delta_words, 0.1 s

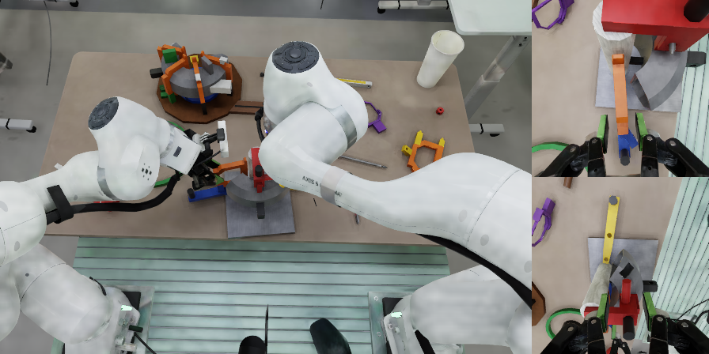R 47 814 425, 0 100 0, 19 0 -98, 40. L -107 909 449, 48 87 10, 22 -1 -98, 38. Camera 1036, 1 90 44, 100 -1 0

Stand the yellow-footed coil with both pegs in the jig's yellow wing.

R right 66 down 22 away 26 ccw 20 open 1 L left 16 up 27 near 4 tipaway 0
